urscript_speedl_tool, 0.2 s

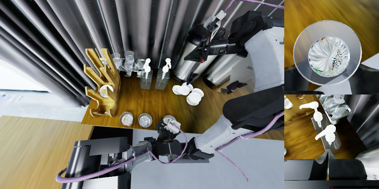R 240 268 389, -81 38 45, 49 1 87, 0. L 168 565 98, 49 36 79, 85 1 -53, 71. Camera 586, 0 86 51, 100 0 0

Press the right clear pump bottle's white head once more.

speedl(in_tool([0.000, 0.000, 0.000, 0.00, 0.00, 0.00]), a=5) # right
rq_move(255) # right
speedl(in_tool([-0.011, -0.001, 0.003, 0.00, 0.00, 0.00]), a=5) # left
rq_move(0) # left
